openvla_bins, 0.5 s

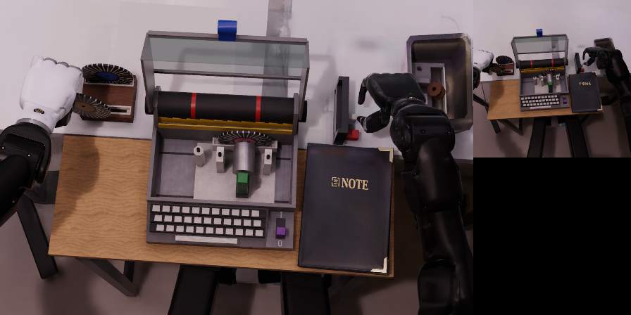R 213 -82 1278, -53 26 81, 6 -94 34, 24, tips -28 92 161, -33 138 175, -34 100 113, -51 109 108, -69 116 101. L -272 -102 1228, -3 15 99, 23 -96 15, 3, tips -11 118 149, -9 152 144, 8 124 97, 22 122 94, 44 125 93. Camera 1267, 0 -28 -96

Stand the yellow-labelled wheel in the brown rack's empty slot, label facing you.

128 128 128 128 128 128 84 128 128 128 128 128 128 128 128 128 128 128 128 128 128 128 139 121 131 139 101 119 0 128 128 128 128 128 128 128 128 128 128 128 128 128 128 128
